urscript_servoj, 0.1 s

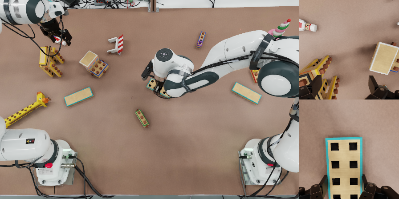R joints 31 36 22 -111 -23 144 7, 366 -31 12, 0 0 -100, 88 -48 0, 64. L joints 3 11 -5 -116 1 123 14, 564 510 184, -8 -1 -100, -29 -96 4, 88. Camera -89 23 1038, 35 1 -94, 0 -100 -1
servoj([0.5435, 0.6350, 0.3845, -1.9374, -0.3968, 2.5197, 0.1303]) # right
rq_move(74) # right
servoj([0.0446, 0.2002, -0.0870, -2.0187, 0.0237, 2.1457, 0.2459]) # left
rq_move(5) # left

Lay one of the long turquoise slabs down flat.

servoj([0.5442, 0.6405, 0.3837, -1.9375, -0.3986, 2.5347, 0.1329]) # right
rq_move(173) # right
servoj([0.0311, 0.1328, -0.1217, -2.1795, -0.0137, 2.3524, 0.3145]) # left
